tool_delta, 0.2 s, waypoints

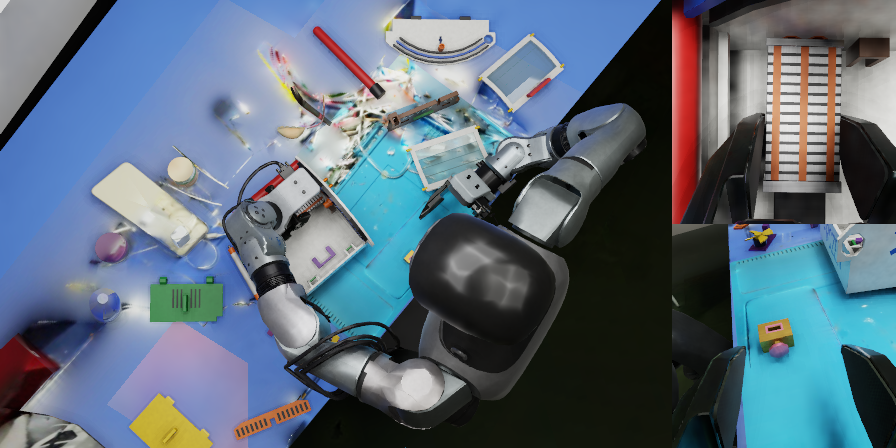R 167 1155 205, -71 33 -62, -61 16 78, 51. L -65 1173 243, 40 86 33, 63 1 -77, 38. Camera 1206, 0 98 18, 100 0 0

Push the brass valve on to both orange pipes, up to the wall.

R495497506502494495499 L500500500500500500462
